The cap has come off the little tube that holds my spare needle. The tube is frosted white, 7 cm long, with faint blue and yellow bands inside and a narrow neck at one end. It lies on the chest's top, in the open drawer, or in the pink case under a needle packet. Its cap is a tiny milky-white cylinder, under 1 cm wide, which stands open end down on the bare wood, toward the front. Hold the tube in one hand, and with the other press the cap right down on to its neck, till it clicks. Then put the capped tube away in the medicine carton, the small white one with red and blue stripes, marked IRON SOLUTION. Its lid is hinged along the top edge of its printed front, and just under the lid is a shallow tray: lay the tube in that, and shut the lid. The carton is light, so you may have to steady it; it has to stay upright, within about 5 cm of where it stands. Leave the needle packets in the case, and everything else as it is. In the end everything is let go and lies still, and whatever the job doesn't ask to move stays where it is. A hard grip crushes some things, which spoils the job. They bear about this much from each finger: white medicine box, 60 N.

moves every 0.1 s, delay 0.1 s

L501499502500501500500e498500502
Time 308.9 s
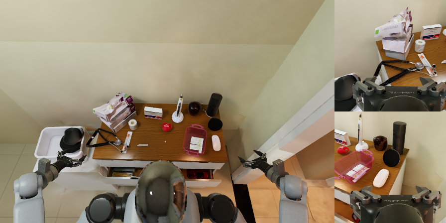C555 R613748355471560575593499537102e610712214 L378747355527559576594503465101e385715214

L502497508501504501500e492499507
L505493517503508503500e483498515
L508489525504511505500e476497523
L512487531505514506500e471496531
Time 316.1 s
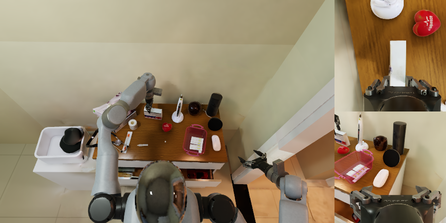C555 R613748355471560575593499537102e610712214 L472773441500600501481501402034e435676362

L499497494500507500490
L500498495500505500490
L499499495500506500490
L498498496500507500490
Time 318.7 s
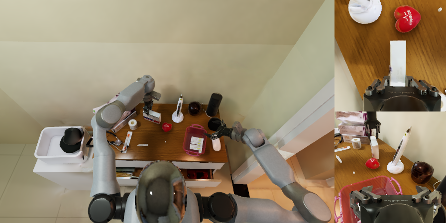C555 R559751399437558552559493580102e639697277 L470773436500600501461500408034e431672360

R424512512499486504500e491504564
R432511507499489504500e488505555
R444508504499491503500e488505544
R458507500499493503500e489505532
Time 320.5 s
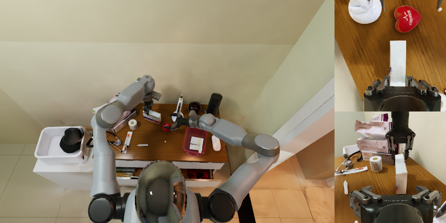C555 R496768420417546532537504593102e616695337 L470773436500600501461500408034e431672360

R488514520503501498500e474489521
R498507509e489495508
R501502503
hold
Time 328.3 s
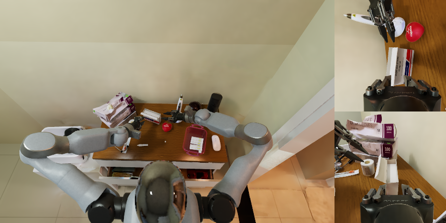C555 R493765428419547534538500592037e606683345 L466758415535562570486577438027e375662321

R497497498 L505488502494500500500e513478500
R497497498 L504495496490499502500
R497497499 L508487500492500501500
R497498499 L507490500494500500500
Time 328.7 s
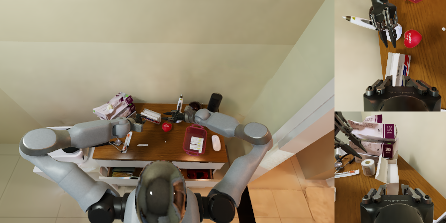C555 R493765427419547533538500592036e606683345 L469754414534572561485568428023e380653322

R498498499 L503494502
R499498500 L503496501497500500500e509490501
L503497499496500500500e511488502
L503495502497500501500
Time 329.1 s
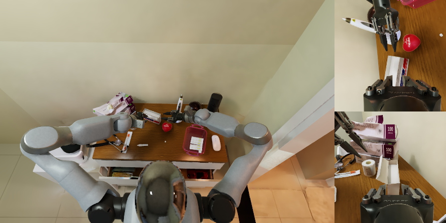C555 R492765427418547533538500593036e606683345 L471751413534575556485564424023e383650322

L502498500497500501500
L504496501497500500500
L504496500497500500500
L503496501
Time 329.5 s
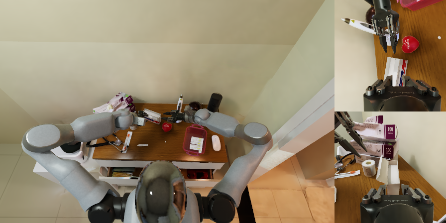C555 R492765427418547533538500593036e606683345 L472751413534578552485560421023e386647323

L501498501
Le504495499
Le504495499
hold
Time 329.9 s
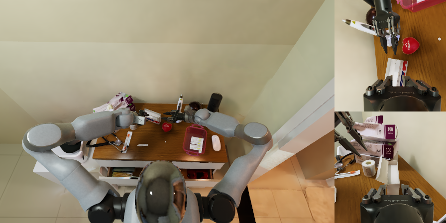C555 R492765427418547533538500593036e606683345 L473750413534578552485559421023e387646323

hold
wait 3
L503510496495500501500e508498507
L511535486484499502500e528495525
L526558474473499503500e553496545
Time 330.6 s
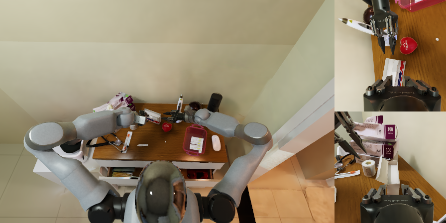C555 R492765427418547533538500593036e606683345 L474754411533582546484553417023e392645326

L541567464467499503500e571504555
L554560460468500502500e577513553
L556546462474501500500e569519542
L540527476485501499500e545515524
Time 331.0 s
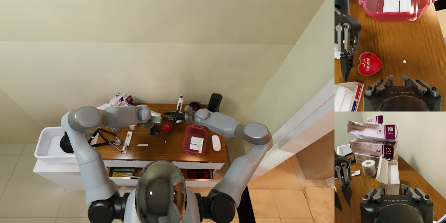C555 R492765427418547533538500593036e606683345 L493779393530595504483509402023e417647345

L515510493495500500500e518507509
L501502502
L500500501
hold
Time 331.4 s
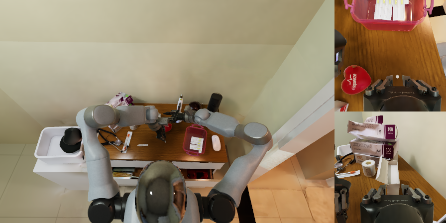C555 R492765427418547533538500593036e606683345 L500784390530595496483501401023e427650350

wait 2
L500504499
L500508499
L499507499e490511505
L499506500e487513505
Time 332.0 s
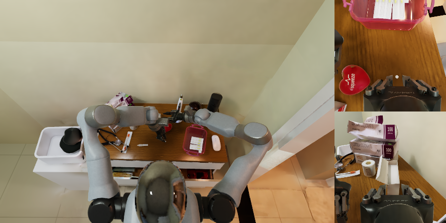C555 R492765427418547533538500593036e606683345 L500786389530595495483501401023e427651351

L501505500
L501505500
L500502502
L500503501e490510503
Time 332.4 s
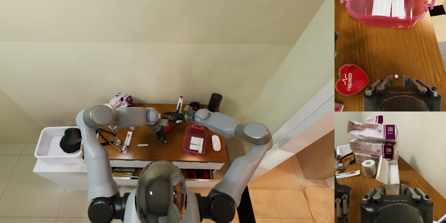C555 R492765427418547533538500593036e606683345 L500788389530595495483500401023e424655352

L500504501e489512503
L502505500
L502503501
L500502502500500500477
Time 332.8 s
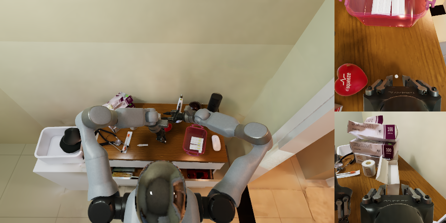C555 R492765427418547533538500593036e606683345 L500789389530595495483500401023e422658353

L500501501500500500477e496504501
L500500501500500500487e496503500
L501500500500500500494
L500500500500500500494
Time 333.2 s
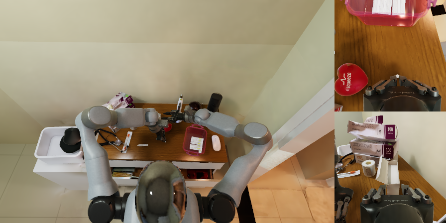C555 R492765427418547533538500593036e606683345 L500790389530595495483500401007e421659353

L500500500500500500494
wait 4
L499494499500500499494
L497488499500500498494
L489479495500500492494
L482474491499499487494
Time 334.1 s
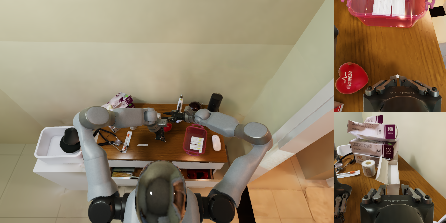C555 R492765427418547533538500593036e606683345 L499786389534594495483501401007e417658351

L479478489498498488494
R499499498 L481478487498499487494
R499497496500499499500 L480475487498499486494
R499496495 L479478490499498488494
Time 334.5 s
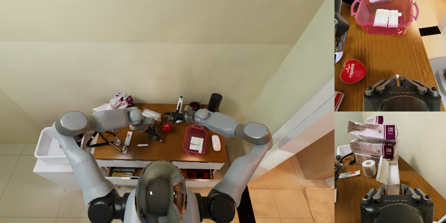C555 R492764427418547533537500593036e606682345 L491776385552585494485501401007e398658342

R498493493499498497500 L482477489499498487494
R498491490499497496500 L480475487498498486494
R497489491500497496500 L480478490498498488494
R497490488499497495493 L481477491499499488494
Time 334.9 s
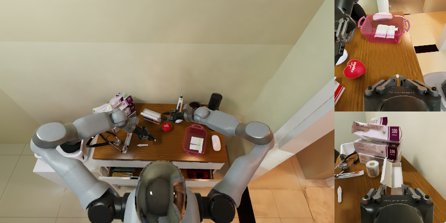C555 R491761424419551530535499594036e606678344 L482766381567574494489502401007e381662329

R496488485499496495493 L480474490499499486494
R496488486500496496495 L481477491499498487494
R496489487500496495495 L481477491499498487494
R496488485499495494500 L480473490499498486494
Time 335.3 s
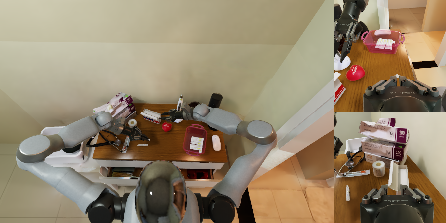C555 R489756419421556526530498595029e605673343 L474756377580559494491502400007e369669316

R496487487499495495500 L480477492499498488494
R497489490500497496500 L482478493499498488494
R497492491500498496500 L483479494499498488494
R497493491500497497500 L485483495499498490494
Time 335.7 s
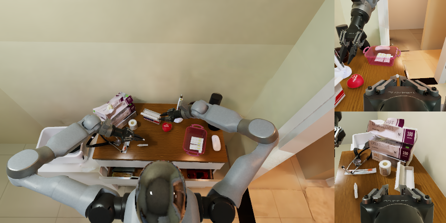C555 R488751415424562521525497597026e604667342 L466746372590543494493501400007e361676304

R497494493499498498500 L488485496499499493494
R499497496 L492490498500500495494
R498497496500499499500 L494492499500499496494
R499499496 L494493498499499496494
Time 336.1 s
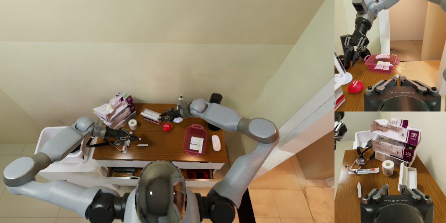C555 R487749412426564519523497597026e603665341 L462741371594534495494501400007e359681298

R499499497 L494492498500499496494
R500499498500499499500 L495494499500499497494
R500499498 L496495499
L497495499500500498494
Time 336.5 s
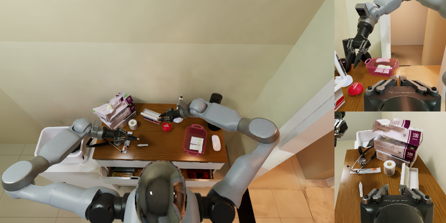C555 R487748411426565518522497598026e603664341 L460739370595530496495500400007e358684296

R500500499 L496496499500500497494
R500499499 L496496499
R500499498500499499500 L496497499500499498494
L498497500
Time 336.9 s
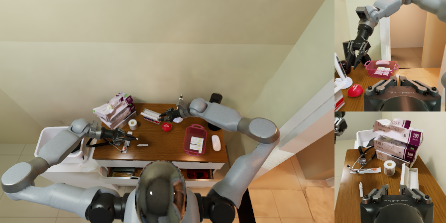C555 R487748411426565518521497598026e603664341 L458737369596527496495500400007e357685294

hold
hold
hold
R491513494499498496500e491502508
R468543476497493489500e469509526
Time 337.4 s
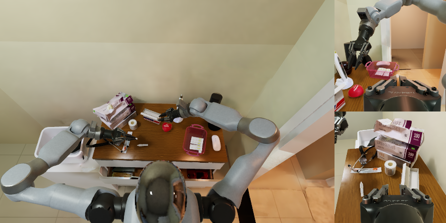C555 R487748411427566517520497598026e600664342 L458737369596526496496501400007e357686293

R443572451495486482500e443519542
R431583431495482479500e428529546
R435571430497483483500e430533537
R455544448498488490500e452525522
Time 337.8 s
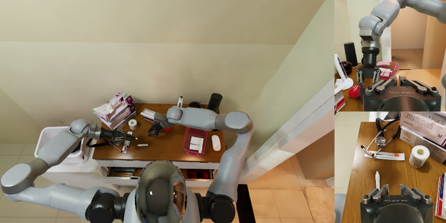C555 R466776391445583502501499600026e581671355 L458737369596526496496501400007e357685293

R481517477499495496500e480512508
R496503498
R500500502
hold
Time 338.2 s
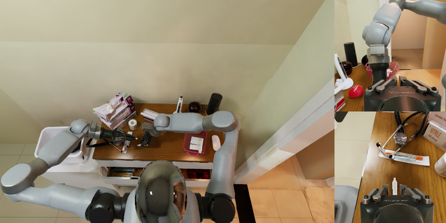C555 R457784382450587497494500600026e571676360 L458737369596526496496501400007e357685293

hold
R499505501
R498509502
R499507501
R500507500
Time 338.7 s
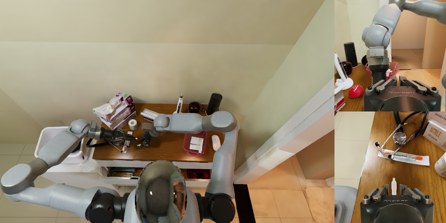C555 R457785382450587497494500600026e570677361 L458737369596526496496501400007e357685293

R499507501500499500500e494498501
R499508500e493498501
R501505501
R501504501
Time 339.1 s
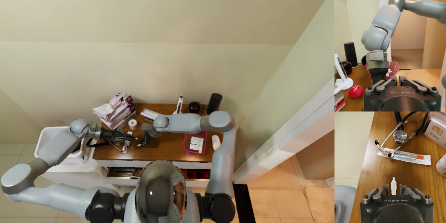C555 R456788383450587496493500600026e568678361 L458737369596526496496501400007e357685293

R501505500
R501507499
R501507499
R500505499
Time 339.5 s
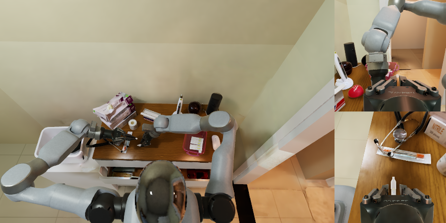C555 R456789383450587496493500600026e568678361 L458737369596526496496501400007e357685293

R500503500500500500474
R500502500500500500474
R501502500500500500485
R501501500500500500489
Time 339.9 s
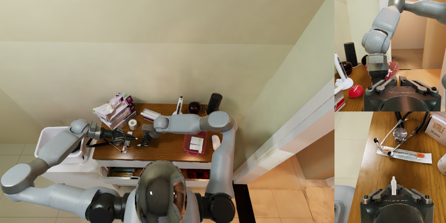C555 R456790383450587496493500600012e568679362 L458737369596526496496501400007e357685293

R501502500500500500488
R501502500500500500488
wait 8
R502493499500500501490
R503484499500500503490
R508466496500502510490
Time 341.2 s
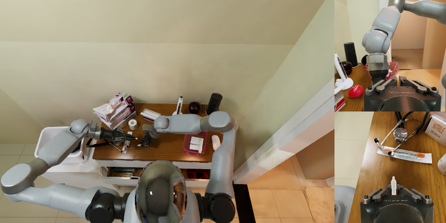C555 R457789382449586496493500600013e571679361 L458737369596526496496501400007e357685293

R510453492500504517490
R514451488499504519490
R513451484499503519490
R512450484500503518490
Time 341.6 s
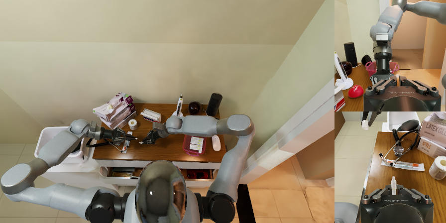C555 R462772379431572499498499600013e589677354 L458737369596526496496501400007e357685293

R511450483500503517490
R510450482500503516490
R510450482500503515490
R507457484500502512490
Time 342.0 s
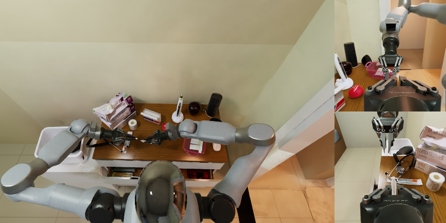C555 R467753373416554503503500600013e608678342 L458737369596526496496501400007e357685293

R505465487500501508490
R502480493500501504490
R500491498
R499496499
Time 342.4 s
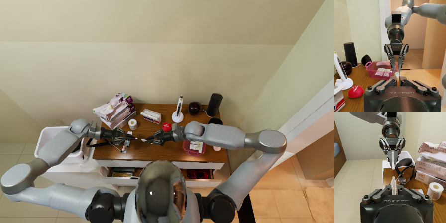C555 R469743369411546505506500600013e615679335 L458737369596526496496501400007e357685293

R499496500
R499496500
R499497500
R500498500
hold
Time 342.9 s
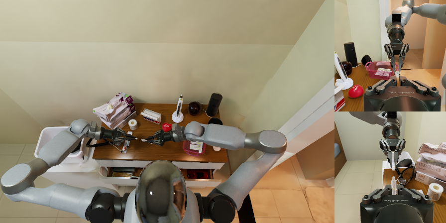C555 R468742369411546505506500600013e615679335 L458737369596526496496501400007e357685293

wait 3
L502498500
L504496500
L505496500
L506497500
L507500500
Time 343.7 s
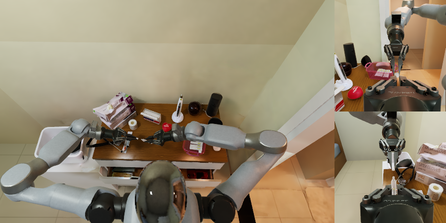C555 R468742369411546505506500600013e615679335 L460736369596526496496500400007e357685294

L508503500
L506503500
L504503500
L504503500
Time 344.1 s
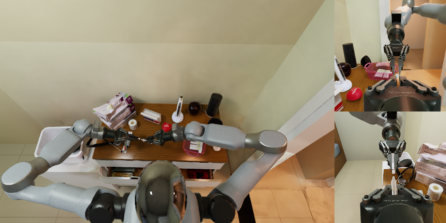C555 R468742369411546505506500600013e615679335 L462737369596526496496501400007e357684295

L505503500
L505503500
L504503500
L504503500
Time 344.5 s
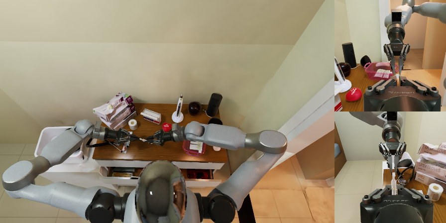C555 R468742369411546505506500600013e615679335 L464738369596526496496501400007e358684296

L504503500
L505503500
L506504500
L507505500
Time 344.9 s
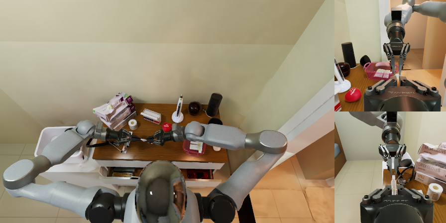C555 R469742369411546505506500600013e615679335 L466739369596526496496501400007e358683297

L507505499
R497498498 L508504498
R496496497 L508504497
R495495496 L500500500
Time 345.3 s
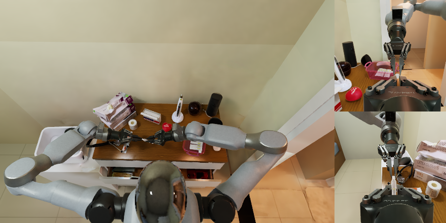C555 R470743370412547506507501600013e616679335 L467740370596526497497501400007e359682299

R495494496 L500500500500500500494
R495494496
R495494496
R495494496
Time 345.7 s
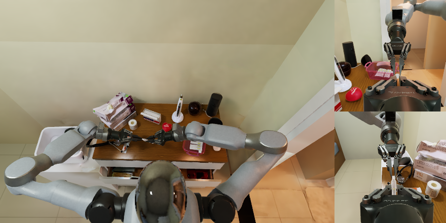C555 R470743370412547506507501600013e616679335 L467740370597526497497501400007e359682299

R495495496
R495495496 L500500500500500500520
R495494496 L499499500500500500520
R496496496 L498499500500500500515
R498498500 L498499499500500500505
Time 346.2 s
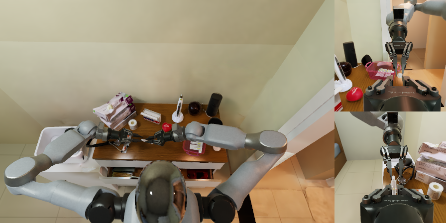C555 R469742369411546505506501600013e615679335 L467740370597526497497501400023e359682299

R499498501 L493495499
L488491499
L485489501
L483487503
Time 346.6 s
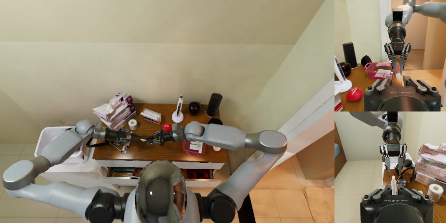C555 R468741369411545505505500600013e615679335 L464737370597526497496501400026e358684296

L489491503
L496497503
hold
hold
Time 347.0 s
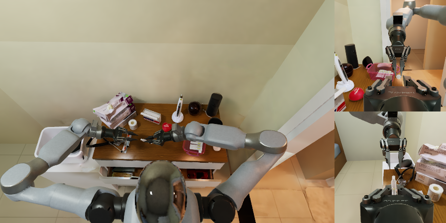C555 R468741369411545505506500600013e615679335 L460735370597526497497501400026e357685293

L498501503500498501500e500500499
L496503510499494501500e499502495
L493505519499489500500e498505490
L490509526499484500500e497509485
L487513532498480501500e496513481
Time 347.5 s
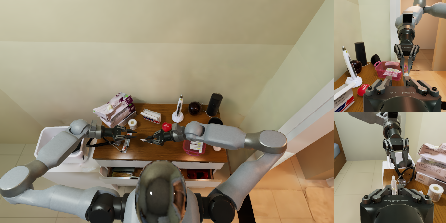C555 R468741369411546505506500600013e615679335 L458736377596527509509500400026e356687290

L485516535497478500500e497518480
L484518536497477500500e497523482
L486523536496477500500e498528484
L490523535496477499500e500525491
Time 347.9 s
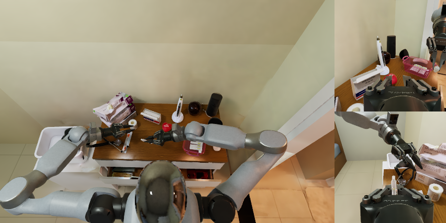C555 R468742369411546505506500600013e615679335 L451744393587529540542497409026e355695283

L496527532496479500500e501533495
L504529527496482501500e503547497
L510530531496482503500e506561501
L519533530496482504500e508574504
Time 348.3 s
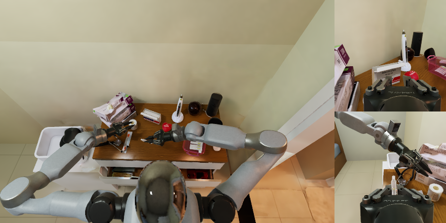C555 R468742369411546505506500600013e615679335 L449752404574532559564494423026e355697284

L526532527496483504500e511584507
L532526518497488504500e513590505
L531514507499495505500e514588496
L520506507501496505500e513587489
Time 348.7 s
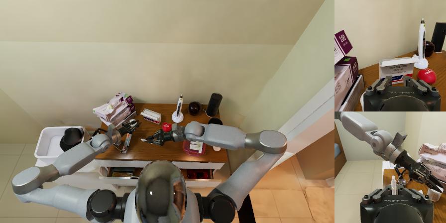C555 R468742369411546505506500600013e615679335 L458763414559539571578496438026e357700296

L517503504501498504500e512586483
L510503501e511585476
L504501500e509584470
Le508583467
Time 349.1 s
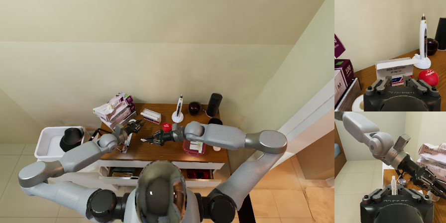C555 R468742369411546505506500600013e615678335 L463764416555540573580500440026e359702302

Le508583467
Le508583467
Le508583467
Le508583467
Le508583467
R500502511502500499490e496497503
R501506538508501496490e487489510
R503507571515503493490e475478517
R506503593519504490490e466470519
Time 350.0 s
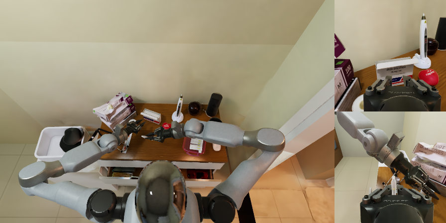C555 R469743379413549509506492600013e612675338 L463764416555541573580500440026e359702302

R510496597521504488490e463468518
R510489585520504489490e467472513
R507489556513502493490e478482507
R502495524505501497490e490492503
